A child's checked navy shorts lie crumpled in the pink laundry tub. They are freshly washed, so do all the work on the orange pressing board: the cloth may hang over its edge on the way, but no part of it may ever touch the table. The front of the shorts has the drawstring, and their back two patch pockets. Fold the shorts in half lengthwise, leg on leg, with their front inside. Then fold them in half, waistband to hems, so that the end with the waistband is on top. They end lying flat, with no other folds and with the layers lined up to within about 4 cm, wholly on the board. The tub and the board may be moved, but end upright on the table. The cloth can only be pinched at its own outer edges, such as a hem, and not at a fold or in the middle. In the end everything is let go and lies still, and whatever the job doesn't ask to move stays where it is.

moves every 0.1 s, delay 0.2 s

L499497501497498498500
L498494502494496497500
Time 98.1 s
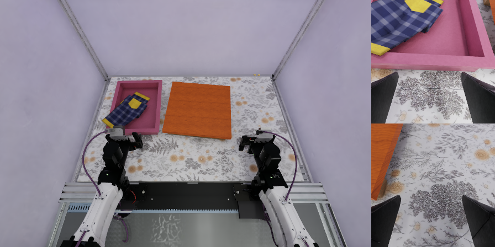C560 R582695343499527596600498501090 L435693344499521598599489503091

L495488505488492494487
L492476508485487492488
L491469511484483491482
L490471510482481491491
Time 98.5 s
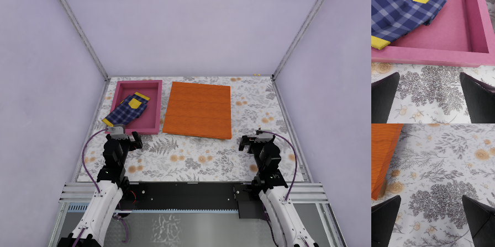C560 R582695343499527596600498501090 L434693344496532594599488509079

L487478507481479492485
L484482506480477493491
L482485506481475494485
L481486506481474496491
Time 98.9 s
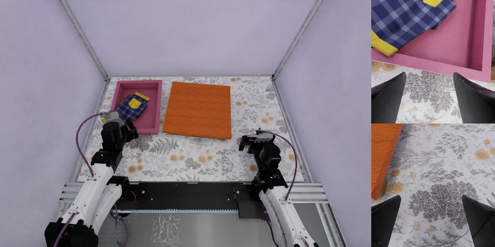C560 R582695343499527596600498501090 L432684349485550585595484527062

L479488507483474498485
L478490507483473499491
L477491507484473501485
L475490508485472503491
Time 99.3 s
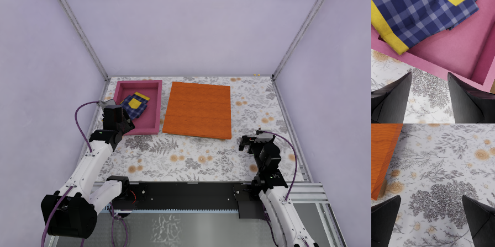C560 R582695343499527596600498501090 L429682353470567568587489549045

L474491509486472505484
L472492507486471507490
L470494506486471509491
L468495504486471511500
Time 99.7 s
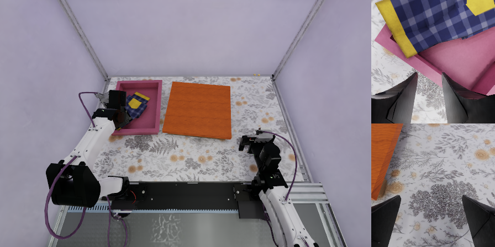C560 R582695343499527596600498501090 L425680359456575549574500567028

L466499500486472514500
L466501496487474515500
L471499492490479514500
L474498490493483512500
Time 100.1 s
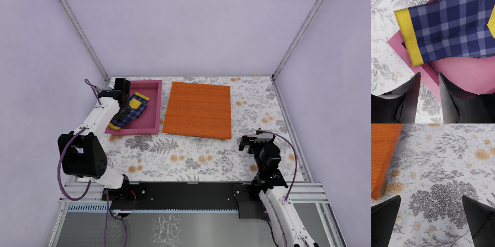C560 R582695343499527596600498501090 L419683365442577526557516581026

L477495490496486511500
L478495493498488510500
L480496495498490509500
L481496497498491509500
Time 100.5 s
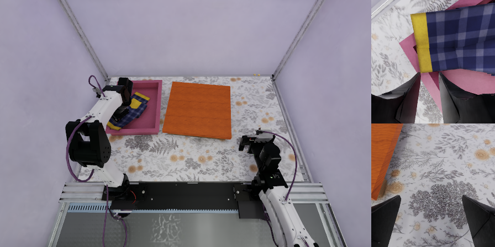C560 R582695343499527596600498501090 L415686364434574514546525585026

L482495498498492508500
L482495498498492508500
L484494498498493508500
L486492497499494507500
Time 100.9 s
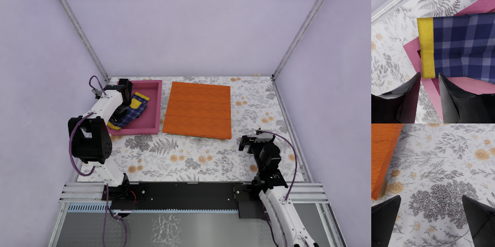C560 R582695343499527596600498501090 L412688364432572509541528587026

L488491497499495507500
L489489497500496506500
L489489497500497506500
L490489498499497506500
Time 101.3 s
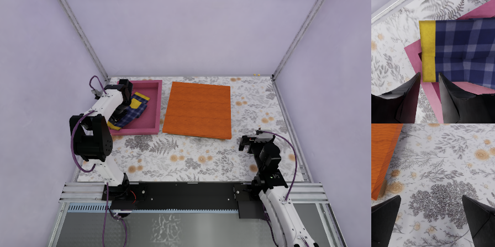C560 R582695343499527596600498501090 L411689364430571506538529588026

L491491498499497505500
L494494498499498504500
L496498497
L499501497
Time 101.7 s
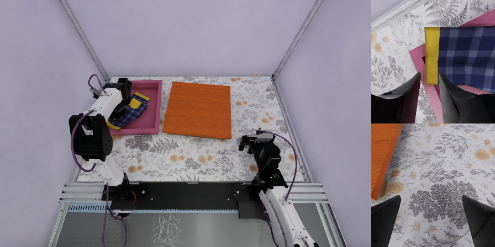C560 R582695343499527596600498501090 L409686364427568505534530589026

hold
L501502500
L501502500
L501502500
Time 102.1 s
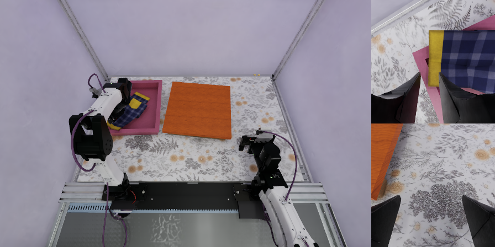C560 R582695343499527596600498501090 L408686363426567504533532589026

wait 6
L493507502
L487512503
L483515504
L485515504
L489512506
L492510506501503499500
L493510505
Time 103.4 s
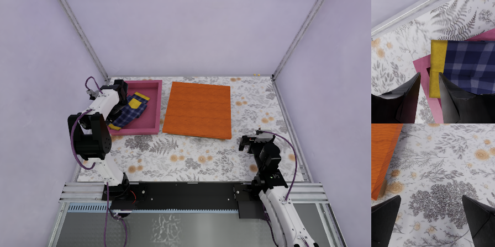C560 R582695343499527596600498501090 L403690364426567502532532589026

L493510504
L495508504
L497506504
L498506503
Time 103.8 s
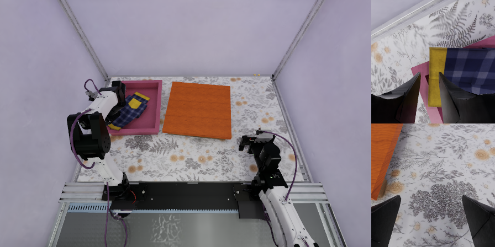C560 R582695343499527596600498501090 L401692364426567503532532589026

L499506502
L499506502
L499506502
L499506502
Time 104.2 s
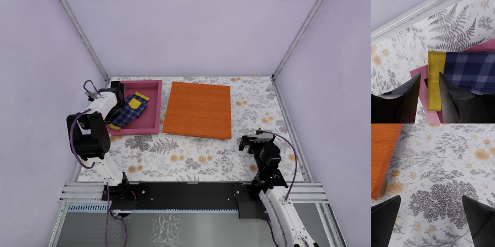C560 R582695343499527596600498501090 L400693364426567504532531589026

L500505501
L500505501
L501504501500501498474
L501504501500501498474
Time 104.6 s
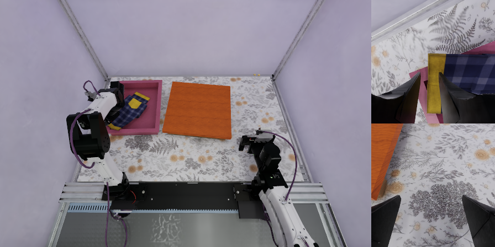C560 R582695343499527596600498501090 L399693365426567504532531589026

L501503501500501498484
L502503501500501498489
L502502501500501499489
L502501501500501499489
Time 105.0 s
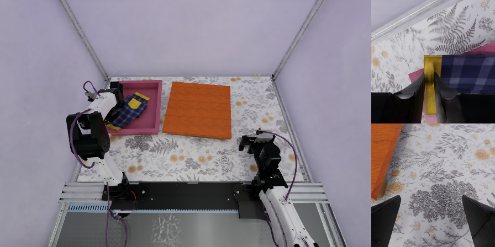C560 R582695343499527596600498501090 L399694365426567504533531589012

hold
hold
hold
hold
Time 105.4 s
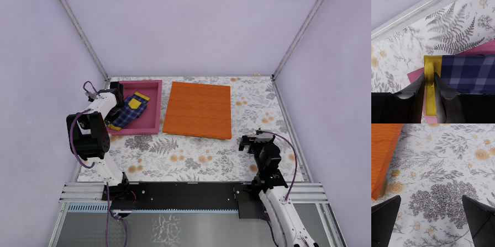C560 R582695343499527596600498501090 L399694365427568504534531589012

hold
L505487506502503497490
L511474512504507493490
L515463517506510490490
L519450522509513489490
L521443522510515488490
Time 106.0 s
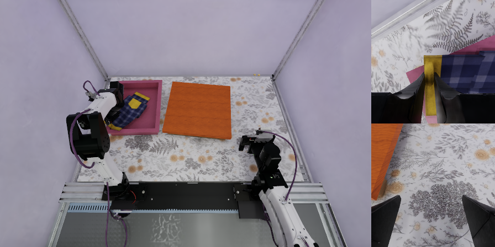C560 R582695343499527596600498501090 L401693366430571507539530587012

L521444519510515489490
L522445518509516489490
L522447517509517489490
L522450515509516490490
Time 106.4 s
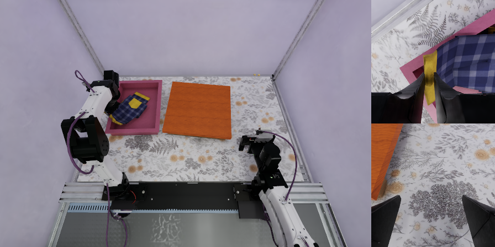C560 R582695343499527596600498501090 L406680373440577522552517584012

L522447515510517491490
L522444514511518491490
L520445514511517492490
L520443514512518493490
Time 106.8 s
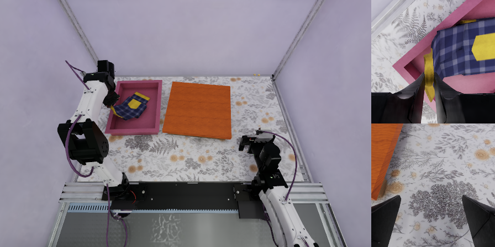C560 R582695343499527596600498501090 L411669378451580534565507576012

L519442512513518494490
L517445510512517494490
L517443511513518495490
L516441511514519495490
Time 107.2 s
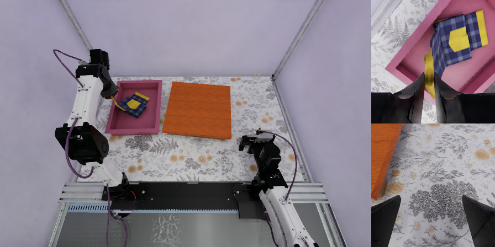C560 R582695343499527596600498501090 L416656382463579548576496565012

L515447510513517496490
L515448511513518497490
L515450512513519498490
L514455512512517498490
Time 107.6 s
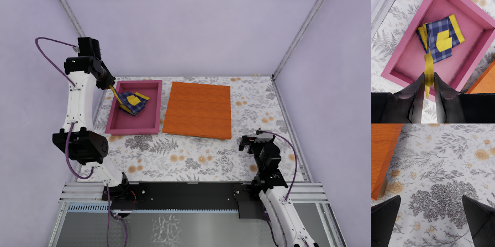C560 R582695343499527596600498501090 L419642385474574562584486552012

L513454512513518499490
L514452511513518500490
L513455510513517500490
L513451510516518501490
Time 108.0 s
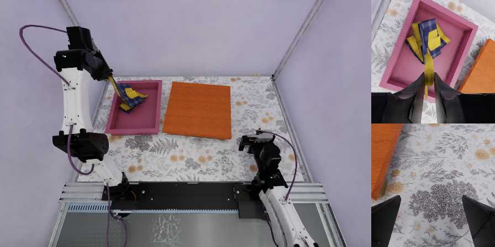C560 R582695343499527596600498501090 L422631388485567572591481537012

L514451508517519502490
L512459506515516501490
L513455508518516503490
L514455508520517504490
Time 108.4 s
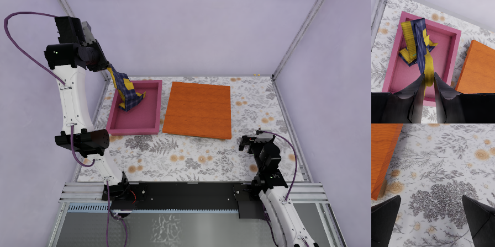C560 R582695343499527596600498501090 L424620391495557582595478521012

L517446510524519505490
L519435512529520506490
L523429510532521507490
L526426509534522508490
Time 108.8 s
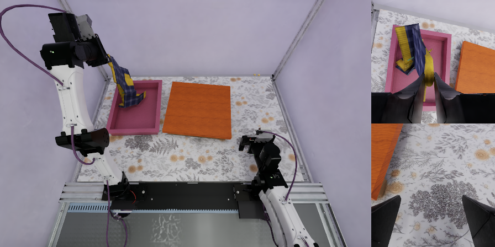C560 R582695343499527596600498501090 L426615393505550586598479506012

R496495499501496499495 L531429505533523509490
R492490498501493498495 L536429500532524510490
R485481496503486496487 L543431496532526510490
R479471495505480494490 L547432493531526510490
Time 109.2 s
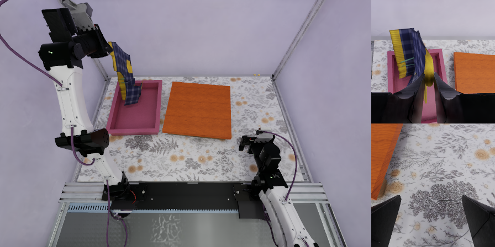C560 R582695343498527596600498503086 L430606397518533592598485486012

R474461494508476492484 L552435490531528510490
R471454494510473491490 L554438486530528510490
R469455493511472490484 L556443483529529510490
R469458492511472490490 L557447480528529510490
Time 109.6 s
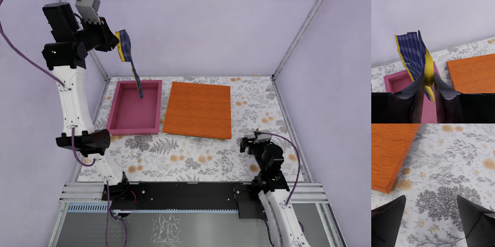C560 R576689341482524596598492520069 L441599399537520591593496463012

R469458491512472490484 L558452478527529510490
R468457491513471490490 L558457477526529509490
R469456491514472490485 L556460477526529508490
R469458491514472490491 L555464478526529508490
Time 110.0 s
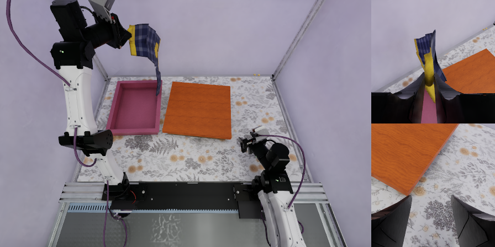C560 R569679340462518591589482541051 L455594397557511581581510442012

R470458490516472491485 L552468479527528507490
R471456490517472491490 L550473481527526506490
R472453491519473491488 L548477483528525505490
R471452491520472491494 L545471479530524504490
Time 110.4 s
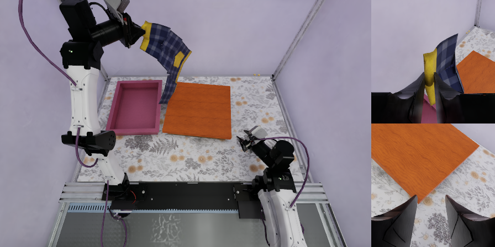C560 R562672338442515580576472559034 L469591395575503566564525427012

R472452491521473492500 L544460472534524503490
R473454490522473492500 L543454468536524502490
R474455489522473493500 L544457468535524502490
R475455489522473493500 L543463470533523502490
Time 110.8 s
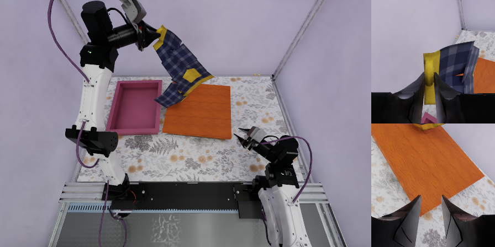C560 R554664337425509566558460571029 L481592396587496550547540421012

R482463491518480495500 L531471476526517501490
R483466491517481495500 L528478482523516501490
R485469491516483496500 L525481485521514501490
R485470491515483496500 L525481486520514501490
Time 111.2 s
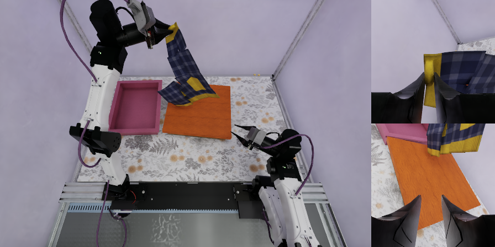C560 R549656336414505551541447574029 L492587391595489531531558425012

R489474494512487497500 L518482487517510500490
R489477493511488498500 L517481484515510500490
R490479493510489498500 L514481483514509499490
R490479493509489499500 L513482484514508499490
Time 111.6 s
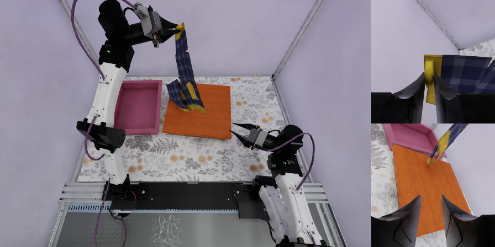C560 R546652335409503542532440574029 L497587392597488521523566429012

R491480494508490499500 L514485486513508499490
R491481494508491499500 L513486487512507499490
R491481494508491498500 L513486488511507499490
R492481494508491498500 L512486488511507499490
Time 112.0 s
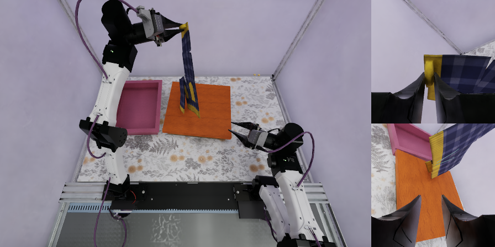C560 R544649334406502535526436573029 L500586391598486514519572433012

R494482495507493499500 L509484487510506499490
R495487496504495499500 L506485487508504499490
R496489496503496500500 L503485487507503499490
R497490497503497500500 L502486488506502499490
